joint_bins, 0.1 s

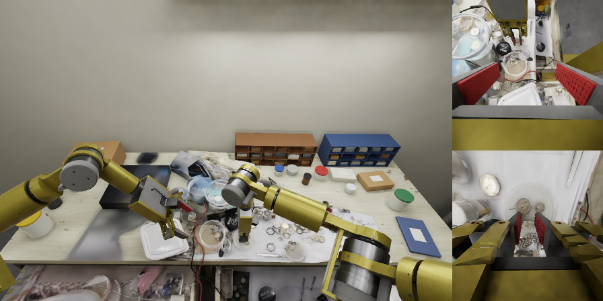R joints -53 114 -149 48 20 -87 -31, 465 -58 22, 0 0 -100, -100 -1 0, 22. L joints -124 -68 145 -111 -57 78 25, 418 121 188, 0 -57 -82, -100 0 0, 83. Torso joints 268. Base. Camera 58 -2 808, 75 1 -66, 1 -100 0

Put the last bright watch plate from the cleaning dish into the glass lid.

128 128 128 128 128 128 128 63 128 128 128 128 128 128 128 255 128 128 128 128
